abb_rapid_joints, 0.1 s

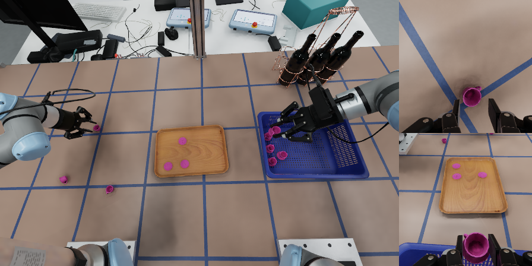R joints 64 -88 118 -94 -50 -130, 454 -250 179, -4 73 -68, 100 5 0, 35. L joints -57 -109 -119 -32 75 -32, 568 497 50, 26 -13 -96, 85 -43 29, 39. Camera 225 -13 697, 41 3 -91, -2 -100 -5
T_ROB_R: MoveAbsJ [63.9,-87.8,118.0,-94.5,-49.6,-129.8], vmax, fine, tool0;
T_ROB_R: g_MoveTo 34.9;
T_ROB_L: MoveAbsJ [-57.5,-109.2,-118.6,-31.7,75.3,-32.4], vmax, fine, tool0;
T_ROB_L: g_MoveTo 38.7;

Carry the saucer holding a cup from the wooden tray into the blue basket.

T_ROB_R: MoveAbsJ [61.9,-83.4,119.1,-99.4,-49.9,-130.9], vmax, fine, tool0;
T_ROB_R: g_MoveTo 25.1;
T_ROB_L: g_MoveTo 38.6;
